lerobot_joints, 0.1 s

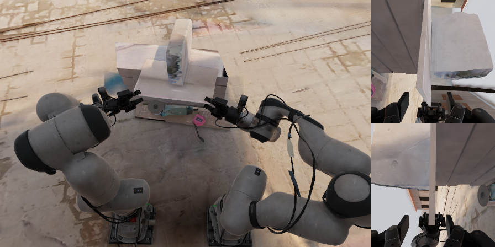R joints 61 -49 -81 -160 76 138 -61, 444 -113 316, 48 88 1, 1 0 -100, 60. L joints 6 3 27 -146 -87 86 58, 477 209 315, 47 -88 1, 0 1 100, 60. Camera -140 -28 1172, 48 1 -88, 2 -100 0
{"right_j1.pos": 61.5, "right_j2.pos": -49.2, "right_j3.pos": -80.8, "right_j4.pos": -159.8, "right_j5.pos": 75.8, "right_j6.pos": 137.8, "right_j7.pos": -60.5, "right_grip.pos": 67, "left_j1.pos": 6.1, "left_j2.pos": 3.5, "left_j3.pos": 26.7, "left_j4.pos": -146.1, "left_j5.pos": -86.6, "left_j6.pos": 85.6, "left_j7.pos": 58.3, "left_grip.pos": 68}

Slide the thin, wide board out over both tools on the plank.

{"right_j1.pos": 56.0, "right_j2.pos": -45.9, "right_j3.pos": -84.4, "right_j4.pos": -157.6, "right_j5.pos": 61.1, "right_j6.pos": 127.8, "right_j7.pos": -51.2, "right_grip.pos": 67, "left_j1.pos": 10.0, "left_j2.pos": 5.1, "left_j3.pos": 30.2, "left_j4.pos": -143.9, "left_j5.pos": -80.6, "left_j6.pos": 81.7, "left_j7.pos": 58.5, "left_grip.pos": 67}
